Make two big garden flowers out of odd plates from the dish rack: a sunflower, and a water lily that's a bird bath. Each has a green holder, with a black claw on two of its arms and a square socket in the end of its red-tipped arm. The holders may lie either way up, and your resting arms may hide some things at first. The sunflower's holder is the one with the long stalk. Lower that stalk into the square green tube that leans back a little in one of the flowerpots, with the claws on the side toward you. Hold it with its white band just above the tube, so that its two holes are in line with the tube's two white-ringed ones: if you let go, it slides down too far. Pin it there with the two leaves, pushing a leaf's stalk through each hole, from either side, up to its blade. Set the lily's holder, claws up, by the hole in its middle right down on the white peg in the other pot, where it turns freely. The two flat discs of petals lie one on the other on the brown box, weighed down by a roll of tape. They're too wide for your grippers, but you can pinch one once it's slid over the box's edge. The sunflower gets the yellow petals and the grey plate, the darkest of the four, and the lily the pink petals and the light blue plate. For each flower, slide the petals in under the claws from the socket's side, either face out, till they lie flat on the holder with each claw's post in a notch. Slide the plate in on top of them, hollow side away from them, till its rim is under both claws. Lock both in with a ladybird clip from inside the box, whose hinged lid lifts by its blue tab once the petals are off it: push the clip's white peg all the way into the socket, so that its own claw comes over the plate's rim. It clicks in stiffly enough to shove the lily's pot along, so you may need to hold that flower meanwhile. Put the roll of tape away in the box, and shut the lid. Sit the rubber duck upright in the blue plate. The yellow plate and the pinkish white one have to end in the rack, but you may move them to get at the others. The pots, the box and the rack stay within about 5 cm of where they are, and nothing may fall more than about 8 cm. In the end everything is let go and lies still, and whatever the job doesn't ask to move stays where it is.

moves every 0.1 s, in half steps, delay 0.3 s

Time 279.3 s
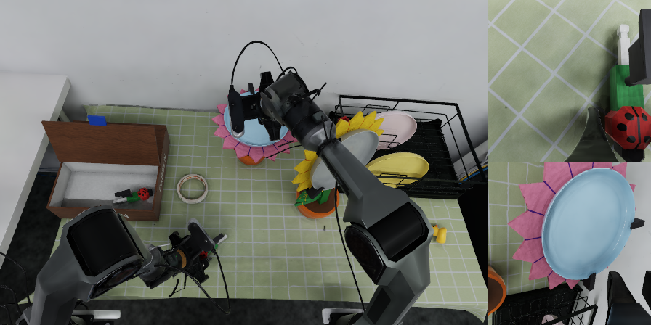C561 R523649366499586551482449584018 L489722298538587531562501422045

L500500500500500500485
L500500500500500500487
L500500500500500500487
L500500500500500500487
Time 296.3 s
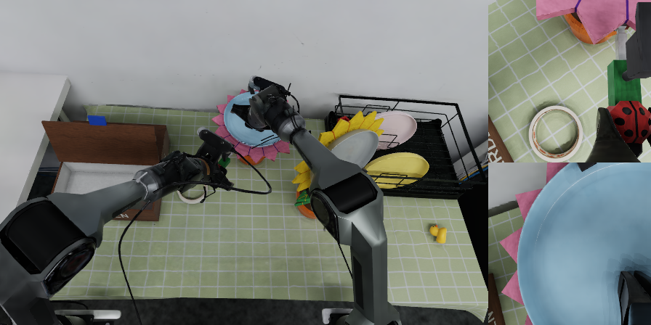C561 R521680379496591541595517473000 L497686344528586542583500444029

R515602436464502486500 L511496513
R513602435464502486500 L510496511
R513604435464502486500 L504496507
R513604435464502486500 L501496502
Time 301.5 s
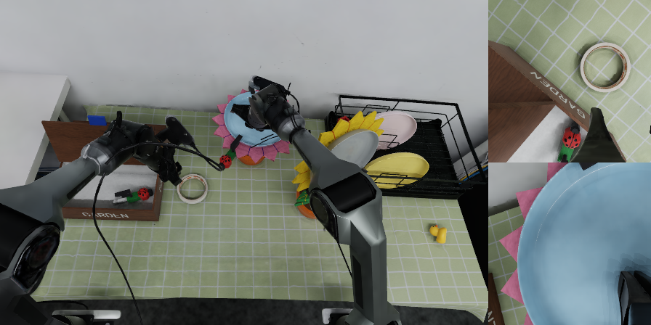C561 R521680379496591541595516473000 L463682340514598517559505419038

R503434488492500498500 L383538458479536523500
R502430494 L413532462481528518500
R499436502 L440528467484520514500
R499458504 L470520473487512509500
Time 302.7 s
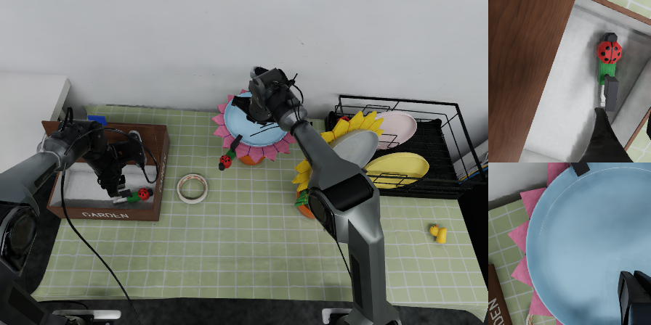C561 R521671377498594535595513471000 L435689334500600502534502406035

R499494502
R500494500
hold
hold
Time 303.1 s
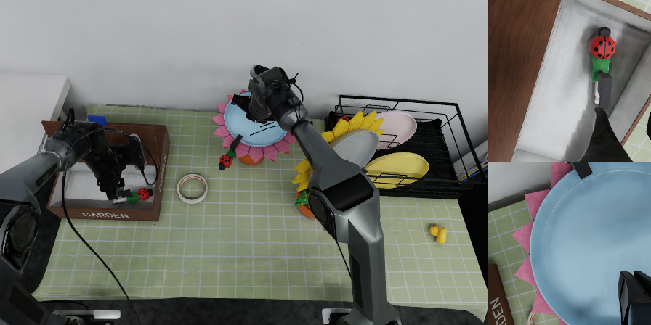C561 R521670377498594535595513471000 L435690333500600499533500406035

L498536501
L497574503
L497592505
L499588510
L501558513507500498500
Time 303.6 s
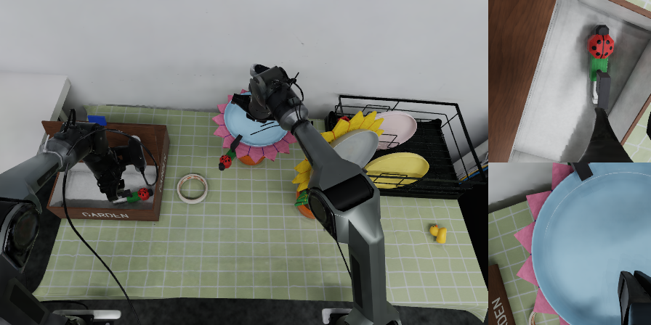C561 R521670377497593535595514471000 L435695332499600497533497406035

L501536511507498498500
L501516511507498498500
L502506509
L502502507
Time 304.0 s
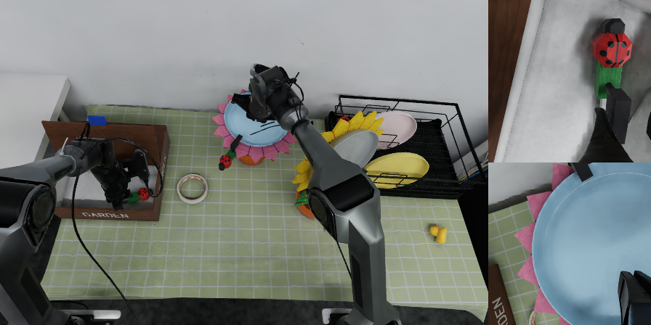C561 R521670377497593536595514471000 L434707332499600497532497405035

L502502507
L502502507
L502500507
L503500505
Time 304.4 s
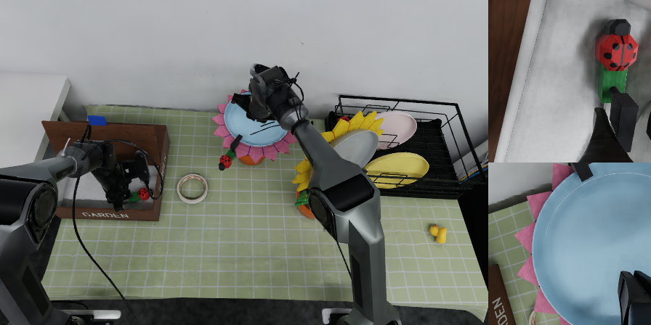C561 R521670377497593536595514471000 L434707332499600498532498405035

hold
hold
L500500500500500500465
L500500500500500500465
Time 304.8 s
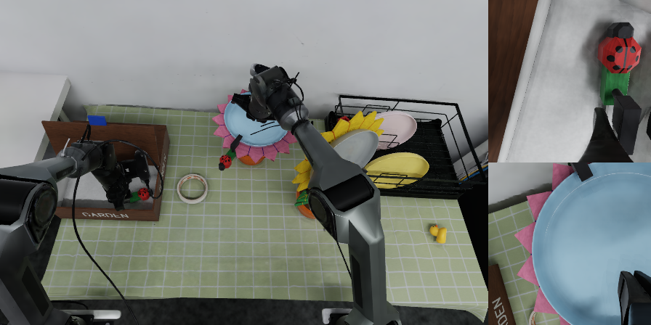C561 R521670377497593536595514471000 L434708333500600499533499406035

L500500500500500500481
L500500500500500500489
L500500500500500500489
L500500500500500500489
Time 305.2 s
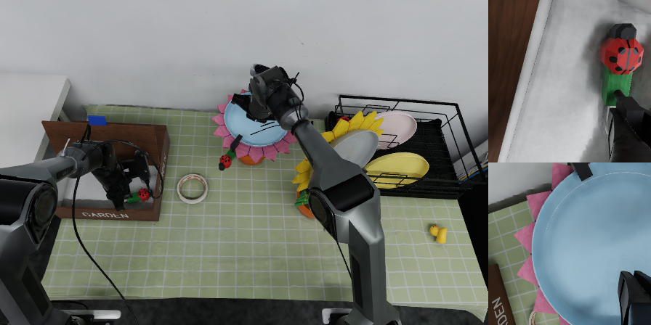C561 R521670377497593535595514471000 L434708333500600499533499406012

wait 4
L500450500
L501400498
L498364491500504500490
L495352486500508500490
L507374467499526502490
L522396448499544504490
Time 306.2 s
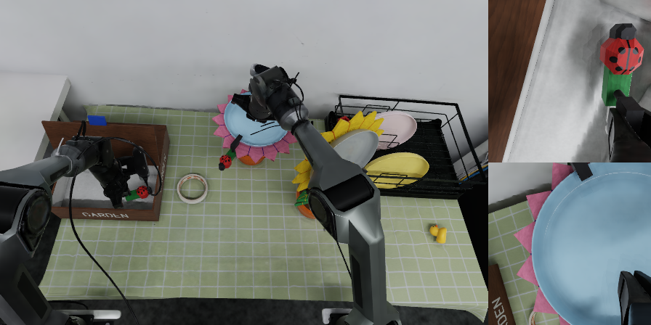C561 R521670377497593535595514471000 L435697333500600500533500405012

L550444453499552504490
L575480466497552503490
L601514469495552503490
L617528467495552503490
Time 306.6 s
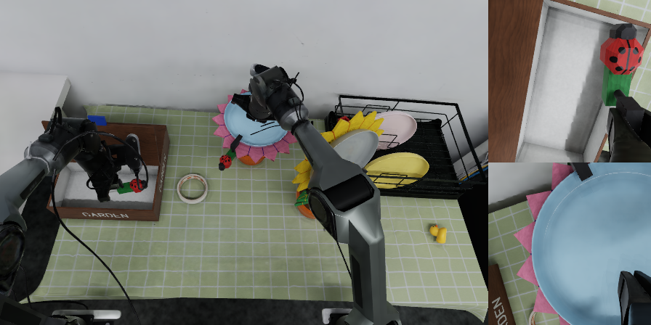C561 R521670377497593535595514471000 L438679328501600501516501401012

L621538466495552503490
L619544466497552503490
L620556468499554502490
L624564469502558501490
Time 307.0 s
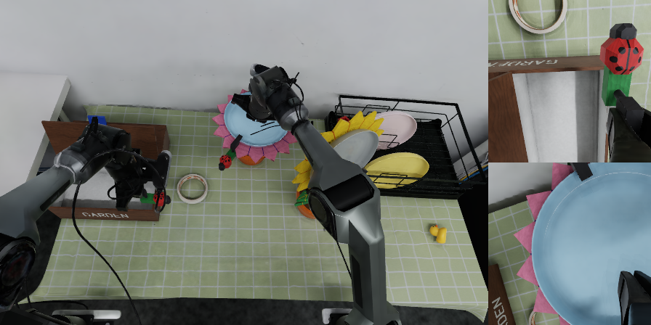C561 R521670377497593535595514471000 L456682322500600498487498401012

L621576473504560499490
L616582477507558498490
L591582485507546496490
L569578492507534496490
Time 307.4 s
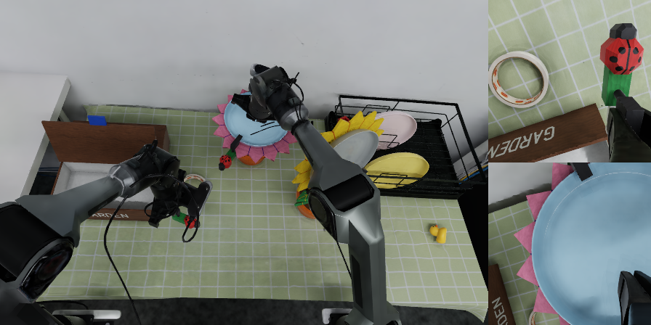C561 R521670377497593535595514471000 L476694315498600496457495410012

L541566501507520498490
L524556504505510497490
L514538504502506499490
L508524502
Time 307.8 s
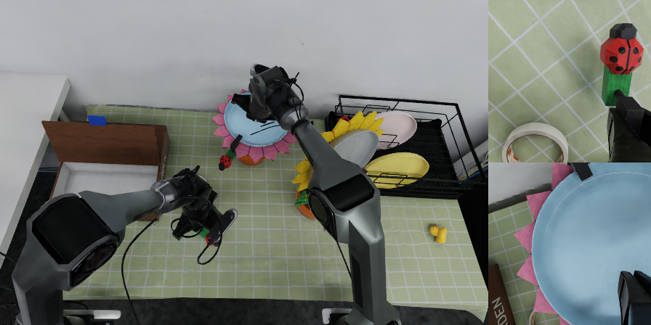C561 R521670377497593535595514471000 L487708312498600498439498421012

L504510499
L504504499
L505500497
L505500497
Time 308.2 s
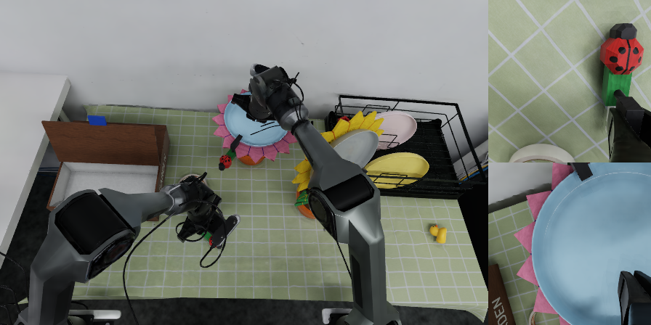C561 R521670377497593535595514471000 L488714313499600499437499422012

L503500497
L503500497
L503500497
hold
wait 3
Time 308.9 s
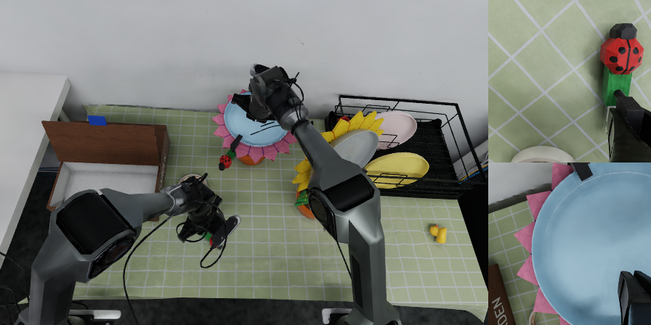C561 R521670377497593535595514471000 L488714313499600499437499423012

L500500500500500500514
L500500500500500500505
L500500500500500500517
L500498500500500500512
L500466500500498500511
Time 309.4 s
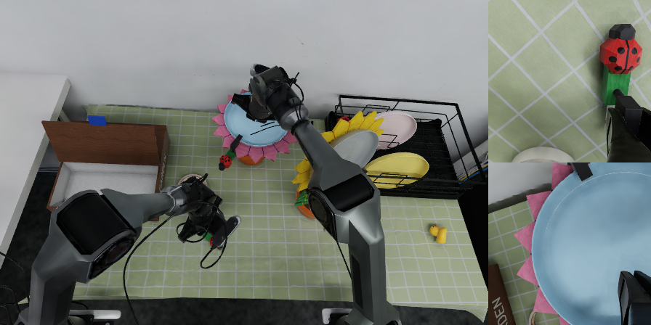C561 R521670377497593535595514471000 L488714313499600499437499423020

L498434501500498500505
L496420514499478496500
L493422525500460492500
L490440539499440487500
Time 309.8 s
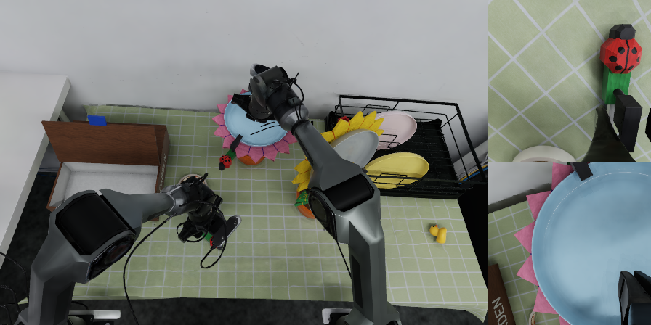C561 R521670377497593535595514471000 L489711313499600500436499423035

L486452546498426485500
L482468551496420484500
L483480554496418482500
L481498557496418482500
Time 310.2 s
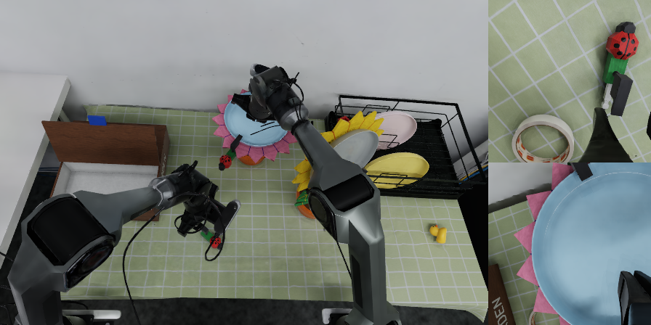C561 R521670377497593535595514471000 L488701317505600500458502409035

L481510561499418481500
L479522561500424484500
L475528553498428485500
L479524538497446489500
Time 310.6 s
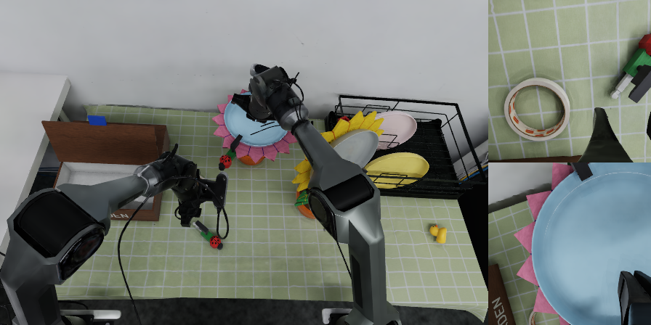C561 R521670377497593535595514471000 L484701325513599502501502400035

L484516527498462491500
L491508516499478496500
L495502509501488498500
L495500505501492498500
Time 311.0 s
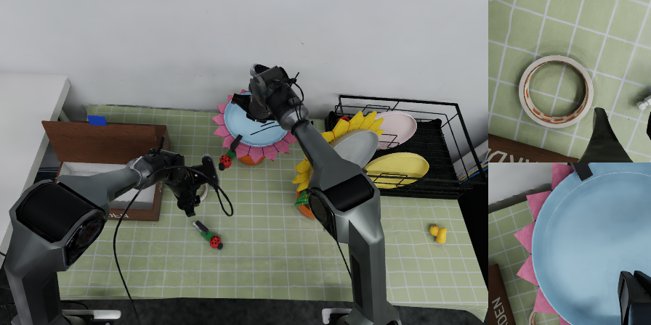C561 R521670377497593535595514471000 L481705332518598506532500405035

L495500505
L497500505
L496498507
L497498505
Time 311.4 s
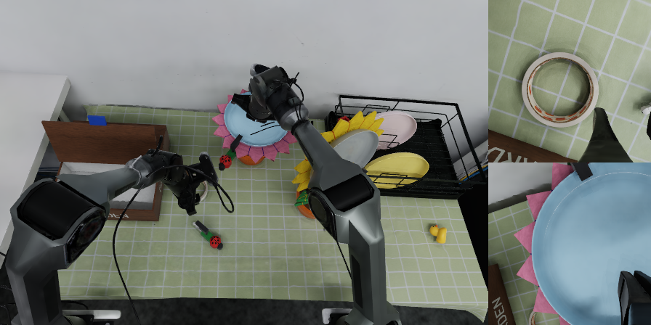C561 R521670377497593535595514471000 L481705332518598506535499406035

L499498504
hold
hold
hold
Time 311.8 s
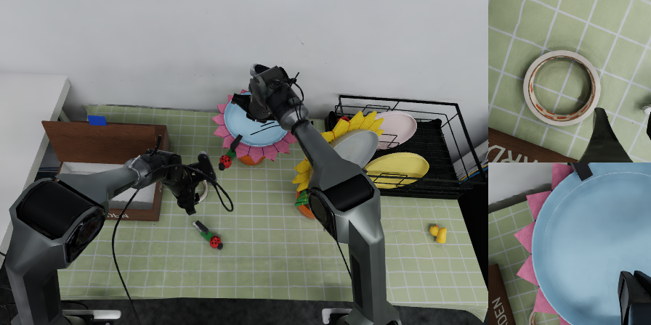C561 R521670377497593535595514471000 L481705332519598507537500407035

L503534513
L504568524
L508586525
L513584520
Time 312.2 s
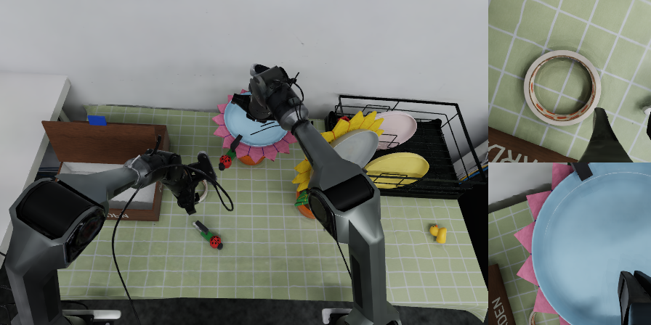C561 R521670377497593535595514471000 L481706333519598507538499407035

L514556516
L513534512
L510514509
L508504508
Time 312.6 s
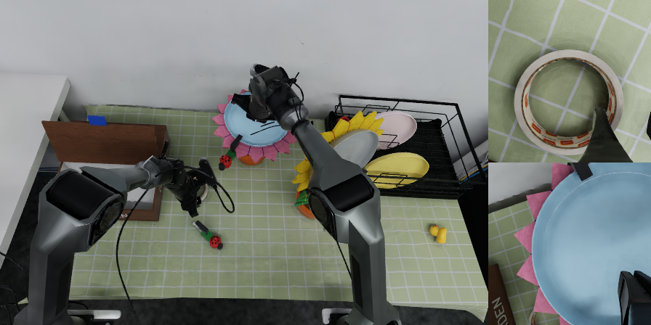C561 R521670377497593535595514471000 L481721335518598506539498408035

L509500506502506501465
L507498504502506501465
L505500503502504501480
L506500502502506501492
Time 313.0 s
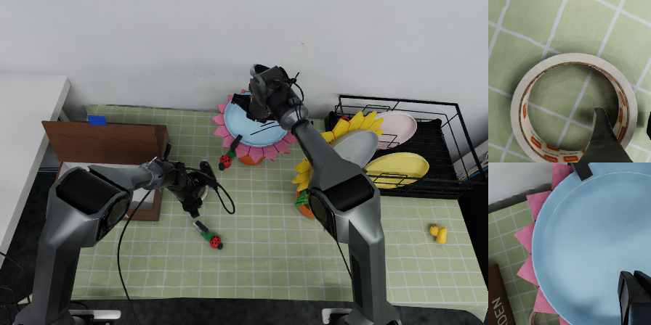C561 R521670377497593535595514471000 L481722336518598507540499408020

L504500501502504501492
L504500499500504500492
hold
hold
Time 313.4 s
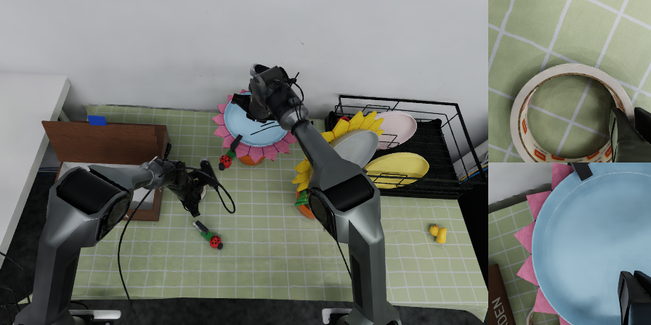C561 R521670377497593535595514471000 L482722336519598507539499408008

hold
hold
hold
R499502502 L483458485
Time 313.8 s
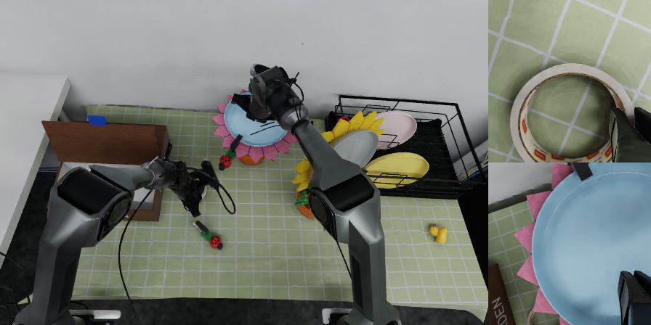C561 R521670377497593535595514471000 L482722336519598507538499407008

L468414473500498500492
L468386456498490499492
L475380446496482501492
L482386435494472500492
L486390428493468502492
L482402427495464503492
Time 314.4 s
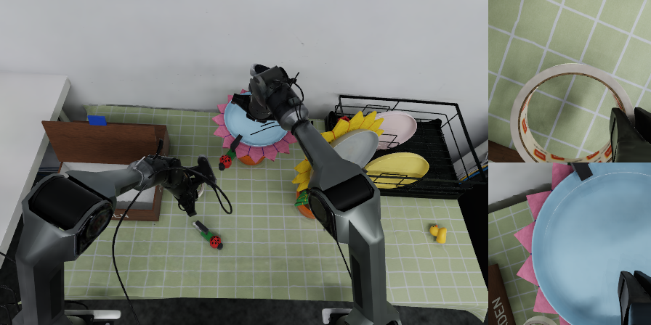C561 R521670377497593535595514471000 L480706332520598509540500408008

L473414433495462503492
R474484466499478496514 L454440455497460503492
R450466431496456493509 L445460475498458501492
R434454399496440491511 L429488502498458501492
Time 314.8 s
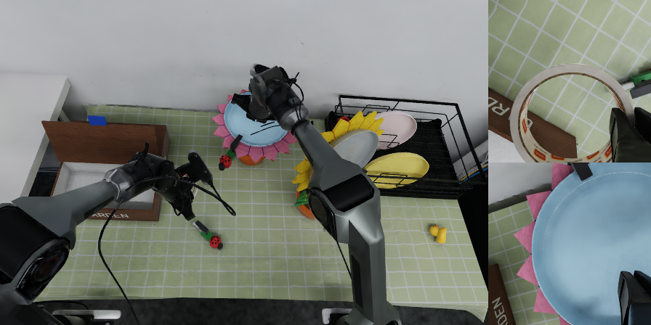C561 R521670377497593535595514471000 L478688322517598511555499417008

R429450388496432491505 L420506522498458501492
R432474384494432490511 L404528542499458502492
R436498385494432490508 L396540557502458501492
R445530396492442490509 L389552557502460501492
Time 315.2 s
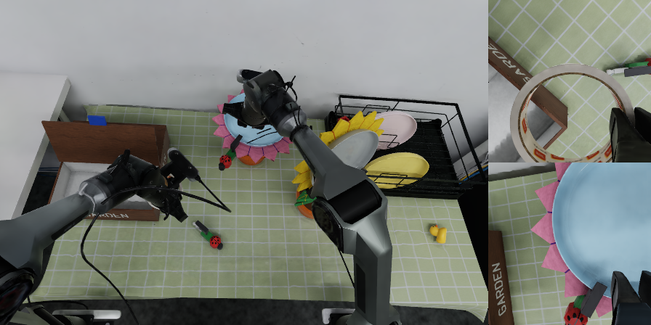C561 R512664364492594532600509498015 L469684321514598513572499430008

R449548412492450492506 L386560552502462501492
R456562424492456492507 L414562535502472501492
R461570429492460492500 L442562522502480499492
R467580429492462492506 L473562509501488498492
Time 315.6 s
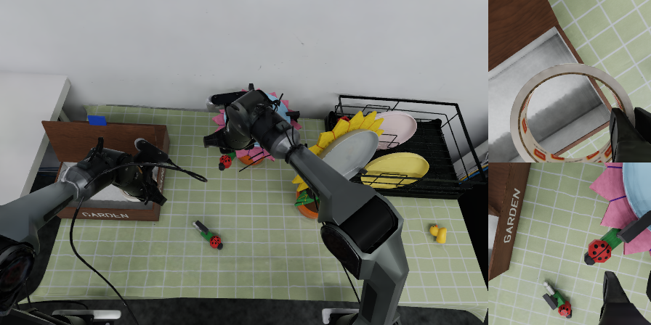C561 R503666346488597523595504531027 L452691330510598516585500448008

R468590425490464491505 L486564505501492498492
R474598420489464489507 L491566502
R479606416489464489505 L494568500
R489610412487464488506 L494562500
